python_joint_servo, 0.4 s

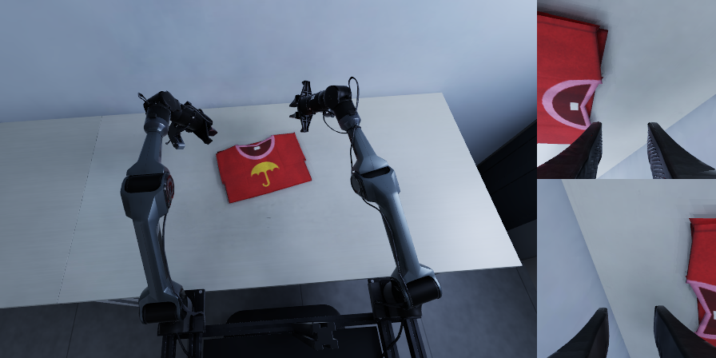R joints 15 159 -162 23 64 99, 605 -70 120, 44 47 -76, -89 10 -45, 33. L joints 1 139 -125 -30 68 -105, 544 216 128, 27 -43 -86, 90 44 6, 34. Camera -48 46 897, 45 -1 -89, -6 -100 -2
right.servo_j([0.269, 2.783, -2.826, 0.408, 1.121, 1.722])
right.gripper.move(0.033)
left.servo_j([0.023, 2.425, -2.178, -0.515, 1.185, -1.839])
left.gripper.move(0.034)

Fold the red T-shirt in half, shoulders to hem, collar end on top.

finish()
